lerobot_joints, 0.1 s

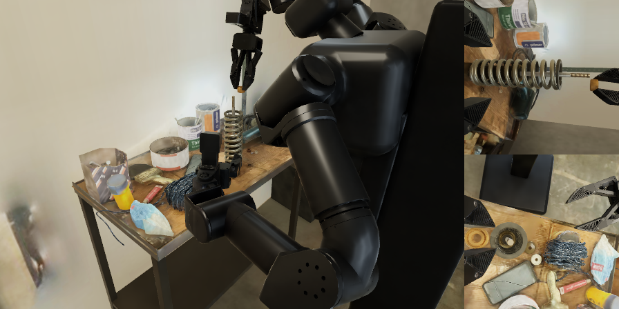R joints -120 -51 91 -124 -56 61 64, 361 -81 331, -6 33 -94, 98 18 0, 24. L joints 46 29 13 -140 21 4 -46, 278 99 176, 50 -85 -17, -86 -50 0, 61. Camera -261 720 648, 55 -67 -49, -77 -63 0
{"right_j1.pos": -119.9, "right_j2.pos": -50.7, "right_j3.pos": 90.6, "right_j4.pos": -124.3, "right_j5.pos": -56.0, "right_j6.pos": 60.6, "right_j7.pos": 64.1, "right_grip.pos": 24, "left_j1.pos": 46.3, "left_j2.pos": 28.8, "left_j3.pos": 12.5, "left_j4.pos": -139.6, "left_j5.pos": 20.7, "left_j6.pos": 4.0, "left_j7.pos": -45.9, "left_grip.pos": 59}

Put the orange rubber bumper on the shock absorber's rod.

{"right_j1.pos": -120.1, "right_j2.pos": -48.9, "right_j3.pos": 89.6, "right_j4.pos": -123.3, "right_j5.pos": -57.5, "right_j6.pos": 62.2, "right_j7.pos": 63.0, "right_grip.pos": 0, "left_j1.pos": 46.3, "left_j2.pos": 28.8, "left_j3.pos": 12.5, "left_j4.pos": -139.6, "left_j5.pos": 20.7, "left_j6.pos": 4.0, "left_j7.pos": -45.9, "left_grip.pos": 60}
